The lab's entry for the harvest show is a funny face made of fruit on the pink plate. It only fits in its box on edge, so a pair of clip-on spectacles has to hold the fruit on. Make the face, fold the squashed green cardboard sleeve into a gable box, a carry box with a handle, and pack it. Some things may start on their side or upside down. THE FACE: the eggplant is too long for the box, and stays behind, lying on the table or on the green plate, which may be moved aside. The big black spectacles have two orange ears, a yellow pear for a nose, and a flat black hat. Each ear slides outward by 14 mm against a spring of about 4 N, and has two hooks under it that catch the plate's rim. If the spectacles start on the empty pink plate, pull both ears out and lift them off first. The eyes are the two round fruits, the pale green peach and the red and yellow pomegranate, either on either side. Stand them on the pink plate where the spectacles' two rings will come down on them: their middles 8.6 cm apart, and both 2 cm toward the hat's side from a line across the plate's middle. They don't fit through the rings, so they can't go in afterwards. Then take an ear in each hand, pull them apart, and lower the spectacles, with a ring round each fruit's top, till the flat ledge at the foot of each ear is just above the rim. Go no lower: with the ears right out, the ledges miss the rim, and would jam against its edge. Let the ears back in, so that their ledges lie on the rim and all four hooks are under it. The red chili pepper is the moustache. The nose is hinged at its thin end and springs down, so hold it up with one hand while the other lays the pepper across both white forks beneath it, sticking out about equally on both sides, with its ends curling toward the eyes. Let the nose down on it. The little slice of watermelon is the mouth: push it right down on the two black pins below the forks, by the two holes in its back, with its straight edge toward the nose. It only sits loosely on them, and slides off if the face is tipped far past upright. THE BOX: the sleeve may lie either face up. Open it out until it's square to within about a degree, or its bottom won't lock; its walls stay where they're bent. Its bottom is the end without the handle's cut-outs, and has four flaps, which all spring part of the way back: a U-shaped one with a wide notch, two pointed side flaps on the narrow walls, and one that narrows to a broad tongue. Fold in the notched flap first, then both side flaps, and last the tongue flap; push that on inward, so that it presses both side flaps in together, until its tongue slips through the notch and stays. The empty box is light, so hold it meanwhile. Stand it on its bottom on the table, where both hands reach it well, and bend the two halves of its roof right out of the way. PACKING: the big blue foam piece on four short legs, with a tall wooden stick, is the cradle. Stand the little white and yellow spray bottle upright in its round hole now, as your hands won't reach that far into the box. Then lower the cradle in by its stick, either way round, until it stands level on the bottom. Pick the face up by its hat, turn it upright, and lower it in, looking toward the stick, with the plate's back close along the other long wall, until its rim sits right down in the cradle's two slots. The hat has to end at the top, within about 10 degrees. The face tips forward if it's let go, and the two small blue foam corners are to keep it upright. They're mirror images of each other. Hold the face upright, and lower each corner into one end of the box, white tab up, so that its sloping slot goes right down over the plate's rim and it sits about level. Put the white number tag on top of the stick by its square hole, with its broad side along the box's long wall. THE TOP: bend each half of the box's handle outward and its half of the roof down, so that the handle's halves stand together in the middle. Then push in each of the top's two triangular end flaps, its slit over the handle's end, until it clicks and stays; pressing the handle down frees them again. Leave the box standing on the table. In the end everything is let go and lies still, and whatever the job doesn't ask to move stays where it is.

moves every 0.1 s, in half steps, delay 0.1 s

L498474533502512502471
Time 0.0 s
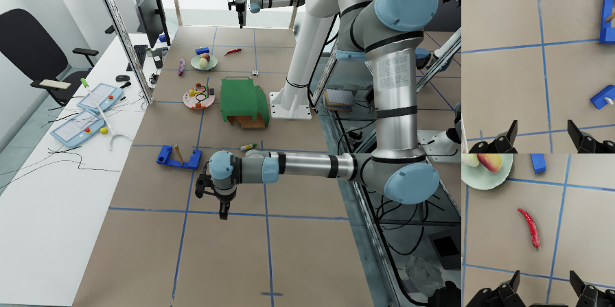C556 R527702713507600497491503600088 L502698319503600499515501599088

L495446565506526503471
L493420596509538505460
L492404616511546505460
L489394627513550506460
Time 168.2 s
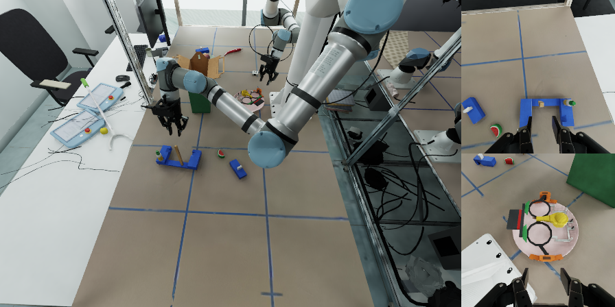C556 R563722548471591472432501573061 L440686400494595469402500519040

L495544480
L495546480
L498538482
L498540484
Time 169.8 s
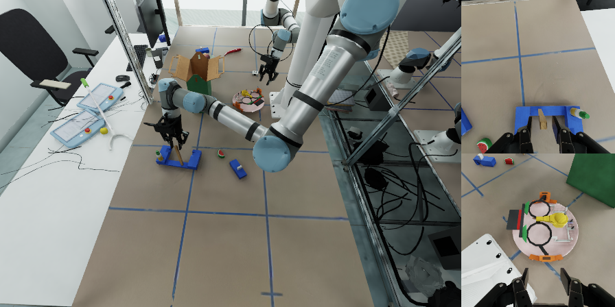C556 R563722548470591472432501573061 L438703393494595469402500519040

L502506498500500500460
L502504498
L500502498500500500473
L500502500500500500487
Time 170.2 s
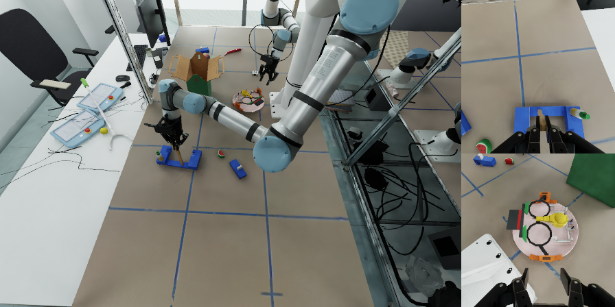C556 R563722548470591472432501573061 L439704393494595469402500519013

L500502500500500500487
L500502500500500500487
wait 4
L502466500
L502432500
L502398500
L498370502
L498394502
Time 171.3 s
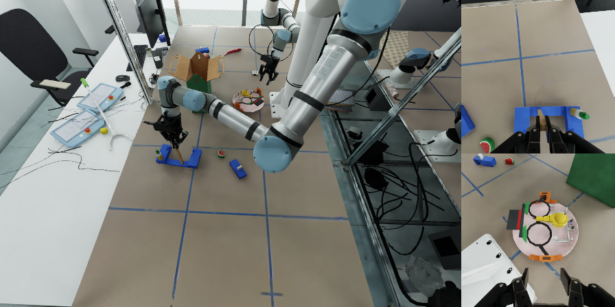C556 R563722548470591472432501573061 L439699392495595469402500518013

L498422502
L498454502
L498474502
L498484502
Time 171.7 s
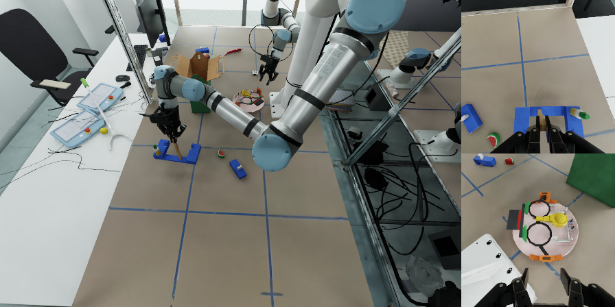C556 R563722548470591472432501573061 L439689392495595469402500519013

L498490502
L498492502
L498494502
L499494504
L499494504
L498496502
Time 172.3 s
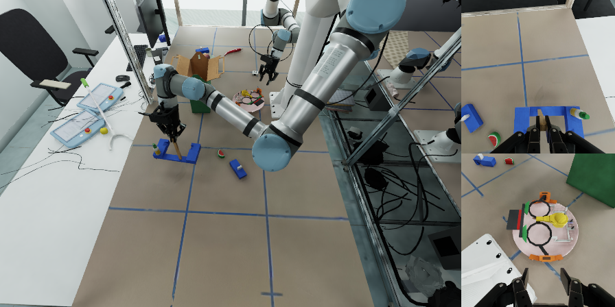C556 R563722548470591472432501573061 L439688392494595469402500519013

L498496502
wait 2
L500466530502510500490
L502432560502518500490
L502402589504526497490
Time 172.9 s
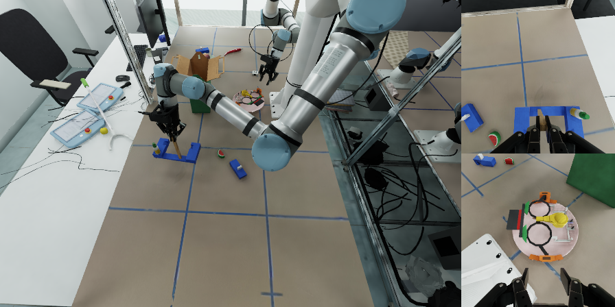C556 R563722548470591472432501573061 L439686393494595470402500520013

L503380607504532497490
L504370615504534497490
L504364619504536497490
L504362621502536500490
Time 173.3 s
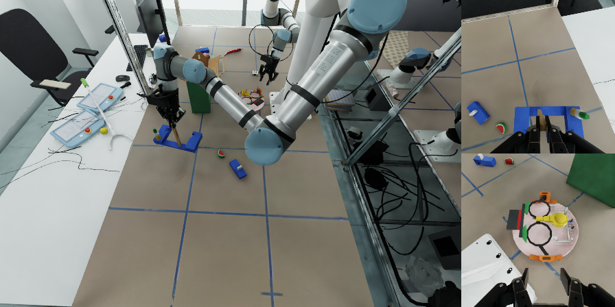C556 R563722548470591472432501573061 L439673405491596472405501531013

L507362622502536500490
L505394592502528500490
L505394594502528500490
L505392594502528498490
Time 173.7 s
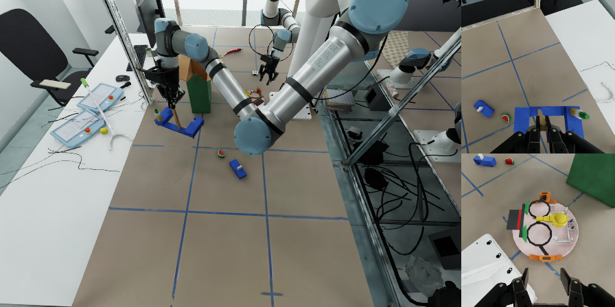C556 R563722548470591472432501573061 L439657419488596474411501545013

L504382604504532497490
L506372614504534497490
L506366618504536497490
L507364622504536497490
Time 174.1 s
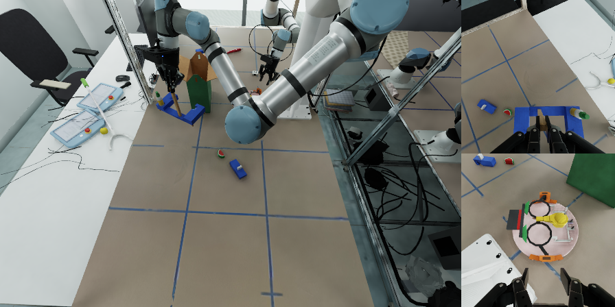C556 R563722548470591472432501573061 L440644431486596477417501556013

L505362622504536497490
L505362622504536497490
L505362622504536497490
L505362622504536499490
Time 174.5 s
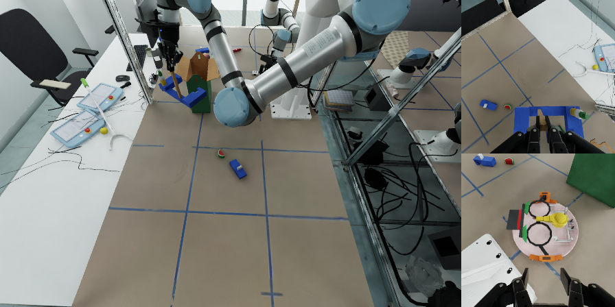C556 R563722548470591472432501573061 L440627446483597481426501568013

L505394592502528500490
L502428562502518500490
L503460534500510500490
L500480516
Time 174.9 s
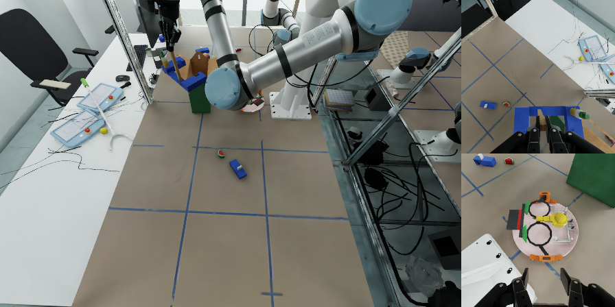C556 R563722548470591472432501573061 L441614458482597485435500576013

L499490508
L499496504
hold
hold
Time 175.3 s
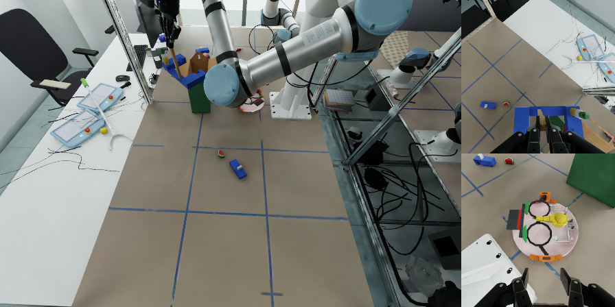C556 R563722548470591472432501573061 L441612459481597485436500577013

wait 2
L495508535498512500490
L486524631496542503490
L483546757495580505490
L487544742495576505490
L504554822497598508490
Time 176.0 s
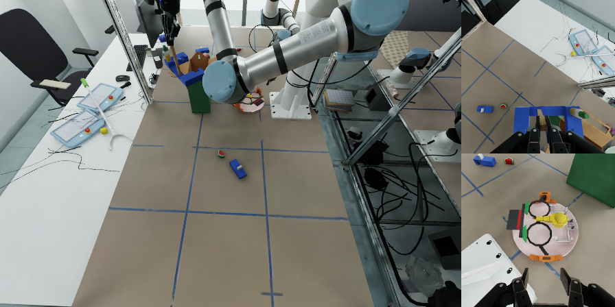C556 R563722548470591472432501573061 L439615477478597487453501588013

L510542749499574506490
L529542787499582508490
L527530714501560506490
L533526695501554506490
